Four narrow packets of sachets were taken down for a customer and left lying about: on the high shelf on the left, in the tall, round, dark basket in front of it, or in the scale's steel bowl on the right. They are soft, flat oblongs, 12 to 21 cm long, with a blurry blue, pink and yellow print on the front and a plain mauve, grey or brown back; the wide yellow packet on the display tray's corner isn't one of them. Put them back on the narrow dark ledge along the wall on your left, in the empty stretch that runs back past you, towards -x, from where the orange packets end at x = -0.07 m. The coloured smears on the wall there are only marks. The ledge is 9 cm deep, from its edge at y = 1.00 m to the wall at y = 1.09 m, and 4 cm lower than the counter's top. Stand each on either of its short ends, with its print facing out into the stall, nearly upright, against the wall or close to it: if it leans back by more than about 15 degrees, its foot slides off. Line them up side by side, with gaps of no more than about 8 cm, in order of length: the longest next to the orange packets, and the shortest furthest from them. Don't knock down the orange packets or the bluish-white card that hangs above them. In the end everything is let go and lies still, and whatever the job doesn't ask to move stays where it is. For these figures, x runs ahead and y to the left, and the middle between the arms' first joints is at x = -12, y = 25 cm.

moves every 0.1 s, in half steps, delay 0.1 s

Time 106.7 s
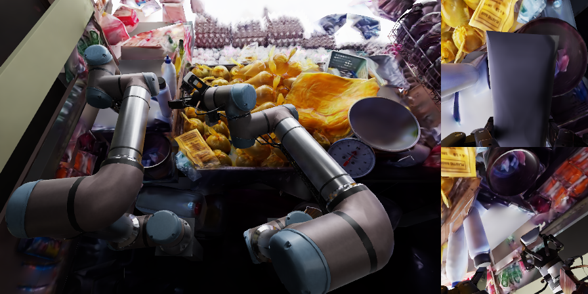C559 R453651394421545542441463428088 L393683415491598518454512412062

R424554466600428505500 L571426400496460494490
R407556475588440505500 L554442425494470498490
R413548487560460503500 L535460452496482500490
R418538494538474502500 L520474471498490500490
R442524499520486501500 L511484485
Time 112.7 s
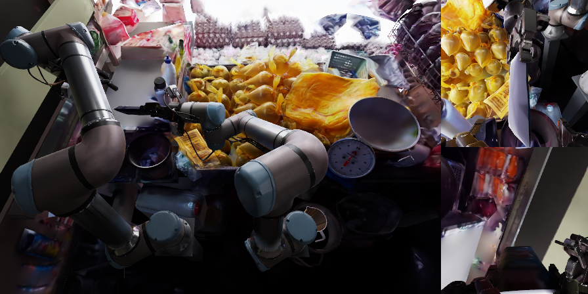C559 R419665394406523526472405483065 L391656401562578493476510403087

R500500500291552557490
R500500500291552557490
R500502500291552557490
R500502500303548554490
R498502500313546552490
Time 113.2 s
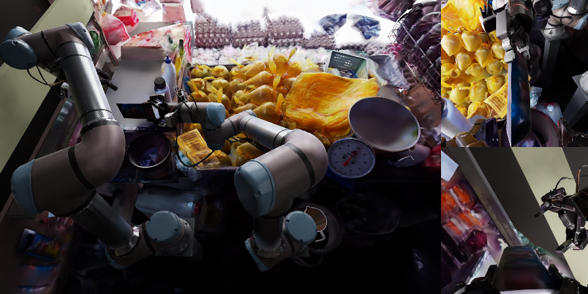C559 R419665394406523526495417556065 L390656401562578493476510403087

R498500500337540545490
R498500500360534539490
R498502500398524529490
R498500500435516519490
R500502498465508510490
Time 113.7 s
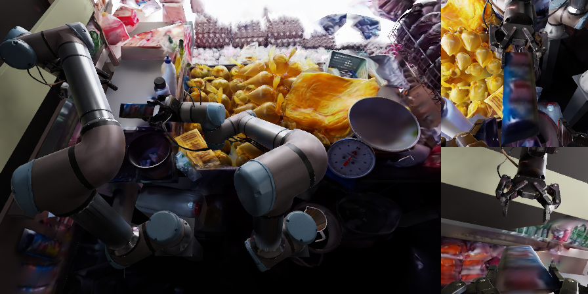C559 R419665395406523526521479595065 L390656401561579493476510404087

R500500498484504505490
R500502498492502502490
hold
hold
hold
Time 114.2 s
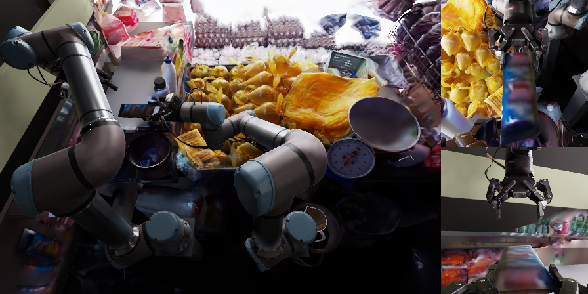C559 R419665395406523526524490596065 L390656401561579493476510404087

hold
hold
hold
hold
hold
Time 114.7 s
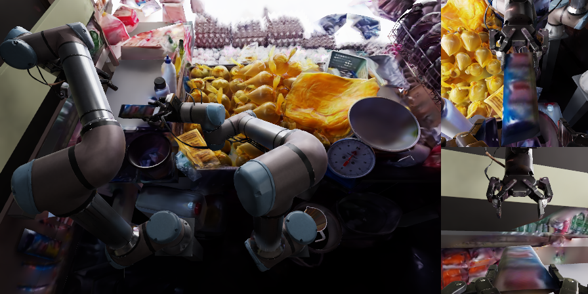C559 R419665394406523526524491597065 L390656401561579493476510404087

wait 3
L508510498
L514518499
L530540496498500498500
L546558494
L552566495
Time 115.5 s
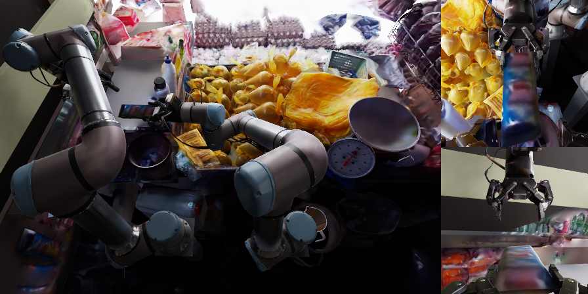C559 R419665394406523526524490597065 L392658400562578493476510403087

L554568495498502498500
L550564495
L546558494
L540550494
L536544494
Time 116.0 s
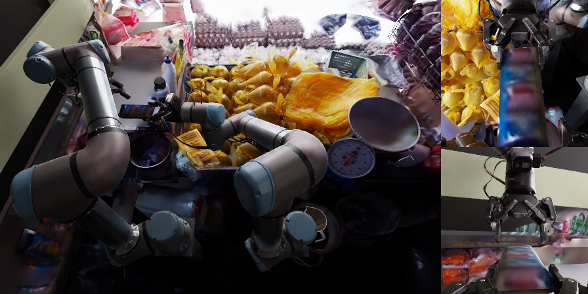C559 R419665394406523526524490597065 L399668400562578491475509404087

L526530495
L516518497
L510510499500500500460
L504504500500500500460
L502502500500500500460
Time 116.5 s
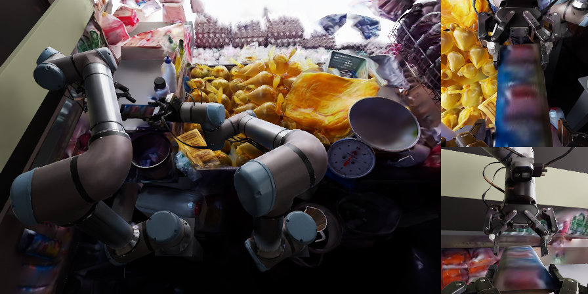C559 R419665394406523526524490597065 L403672399563578491475509404087

hold
L500500500500500500460
L500500500500500500460
L500500500498500500460
L500500500498500500460
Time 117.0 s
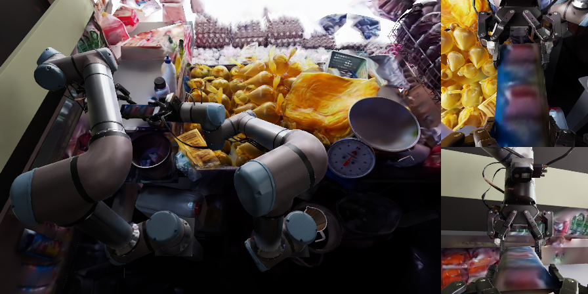C559 R419665394406523526524490596065 L403672399562578491475509404064

hold
hold
R500500500500500500520
R500500500500500500520
R500500500500500500520
R500500500500500500520
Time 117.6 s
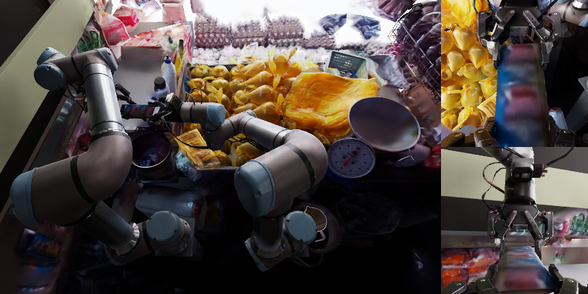C559 R419665394406523526524490596065 L403672399562578491475509404063

R510496497500500500519 L488502503
R520494495 L476506507
R549488487 L448518489512502509490
R575484480 L426530468523502515490
R610476470 L410548421543504528490
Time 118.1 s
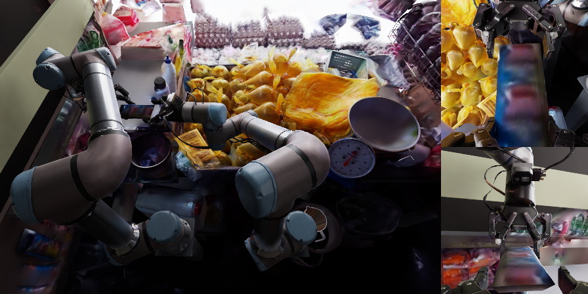C559 R421664394406523526524490597085 L401673399562578491475509404063

R638468461 L404562379558504539490
R644468460 L400576347566504546490
R640468459 L401584327569502550490
R614476466 L402592317567500554490
R588482473 L404596311563496555490
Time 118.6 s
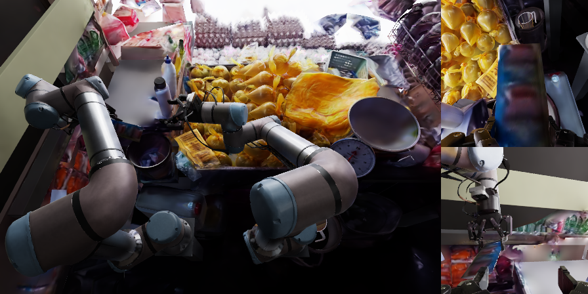C559 R442658388406523526524490597085 L385684379544588518469533411063

R557490481 L406600307557494557490
R535496490 L410602307551492559490
R518498495 L414604303545490560490
R510500497 L416604303539488562490
R506502498 L420602300533484566490
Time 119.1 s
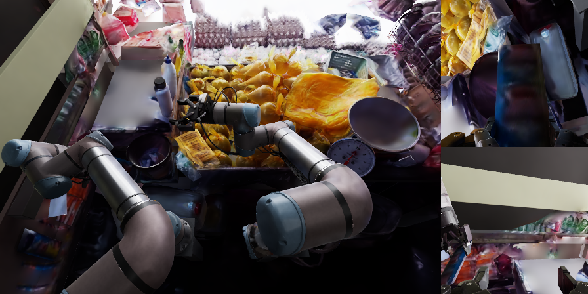C559 R449657386406523526524490596085 L372697353519589542460546421063

R504502498 L423598298526482567490
L425592294516478569490
L425586290510474571490
L425576286500470570490
L423568282492468570490
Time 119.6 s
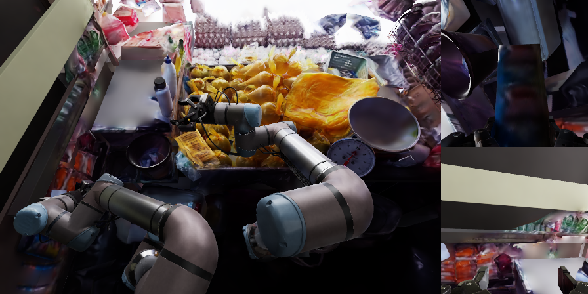C559 R450657386406523526524490596085 L359712323484583554453541422063

L418556279485464565490
L414548277479460563490
L403538281473456559490
L395530282471454555490
L381526291469450548490
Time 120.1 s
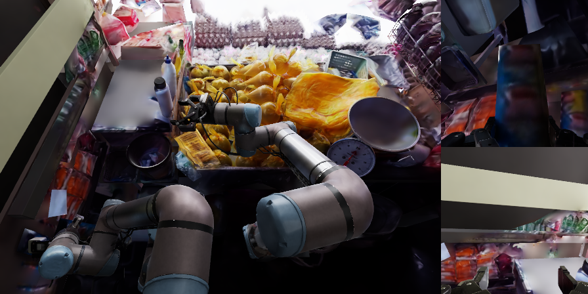C559 R450657386406523526524490597085 L345720290447574541458520411063

L368524299472448547490
L356532314474446543490
L343536327478444543490
L347548360484450537490
L356558388490456534490
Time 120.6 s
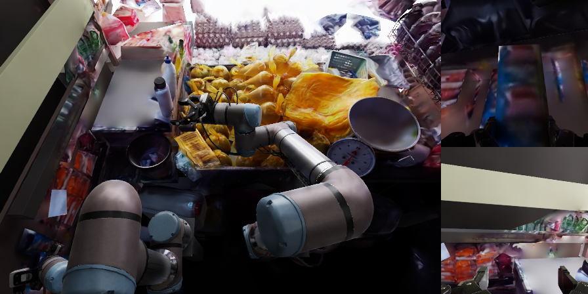C559 R450657386406523526524490596085 L325725262423563514481499402063

L374566423495468524490
L389574448497478518490
L411566471497486512490
L431558484500492506490
L454540492
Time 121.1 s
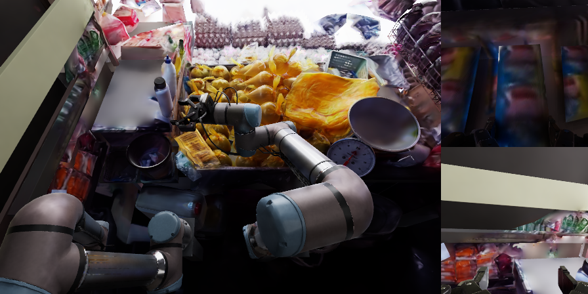C559 R450657386406523526524490596085 L306735250415553498498494400063

L472524497
L484512497
L492506500
L496502500
hold
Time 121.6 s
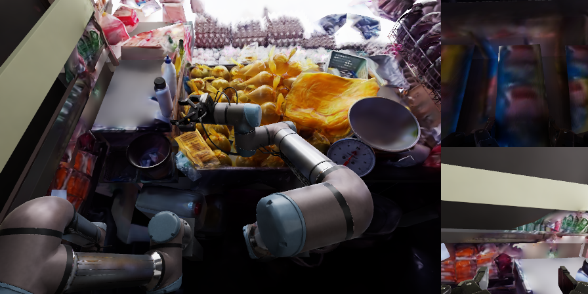C559 R450657386406523526524490596085 L302739249415553497499494400063

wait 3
L492504500
L484510499498498502490
L474518501
L468524500
L470522500498498502490
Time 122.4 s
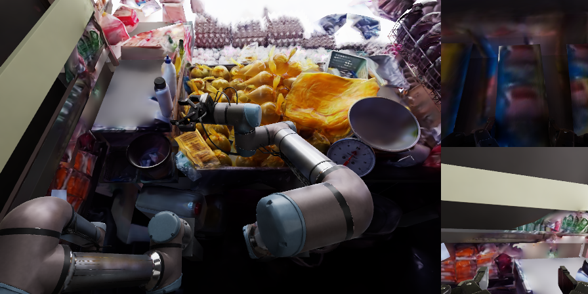C559 R450657386406523526524490596085 L300740249415552497500494400063

L474520501
L480518501
L484516499
L490510499
L494506500
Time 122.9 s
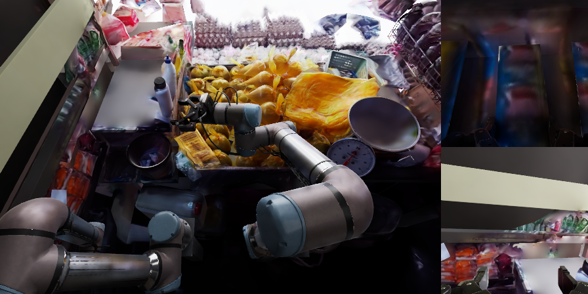C559 R450657386406523526524490596085 L296743249414551496501493400063

L498504500500500500520
L498502500500500500520
L500502500500500500520
L500500500500500500520
L500500500500500500514
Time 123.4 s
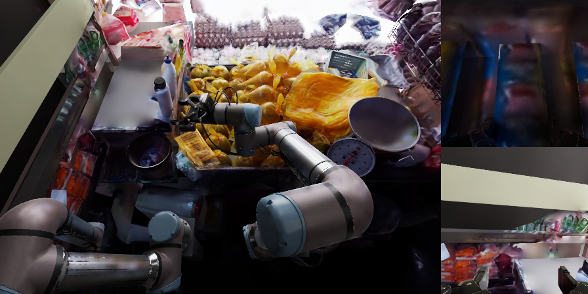C559 R450657386406523526524490596085 L295743249414551495501493400076

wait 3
L508496500
L516492501
L540476502
L558460501
L573432490
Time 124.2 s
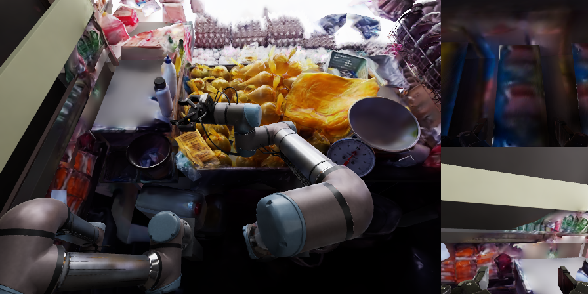C559 R450657386406523526524490596085 L297742249414551495501493400083

L579410480
L574400470
L564396463
L548414466
L536430472
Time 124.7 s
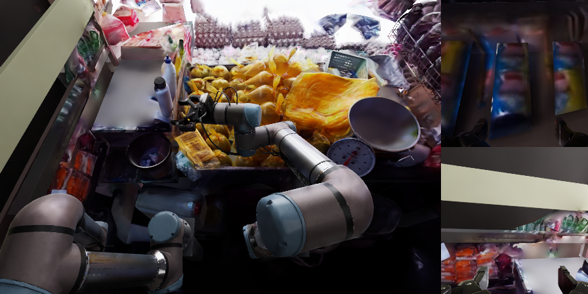C559 R450657386406523526524490596085 L308730246414551495501493400083

L523454481
L515472489
L508486494
L506494496
L504498498
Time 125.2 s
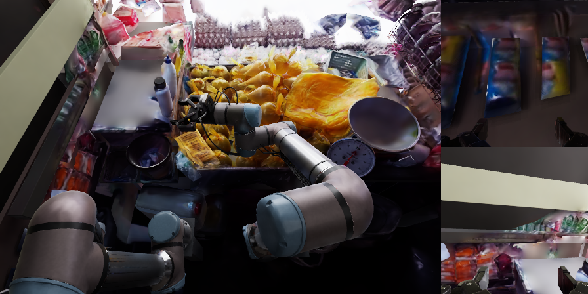C559 R450657386406523526524490596085 L311723244414551495501493400083

hold
hold
hold
hold
hold
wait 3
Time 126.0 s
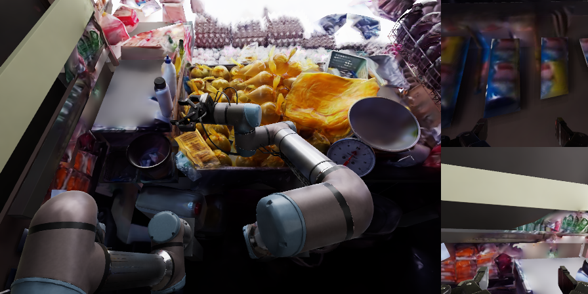C559 R450657386406523526524490596085 L312723243414551495501493400083

hold
hold
hold
hold
hold
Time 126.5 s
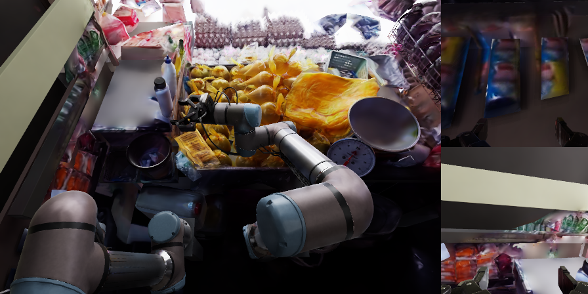C559 R450657386406523526524490596085 L311723244414551495501493400083

hold
hold
hold
hold
hold
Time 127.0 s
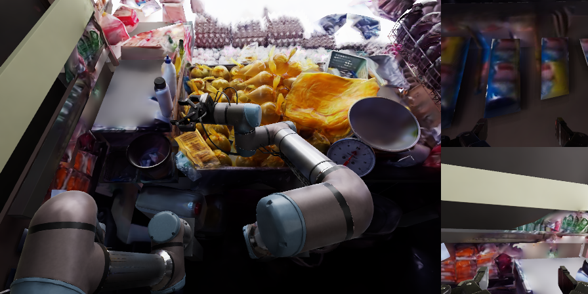C559 R450657386406523526524490596085 L311723244414551495501493400083

hold
hold
hold
hold
hold
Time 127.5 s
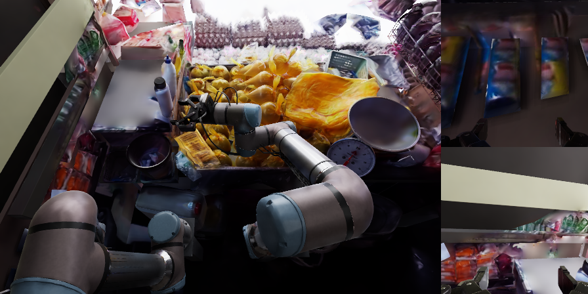C559 R450657386406523526524490596085 L311723244414551495501493400083

done
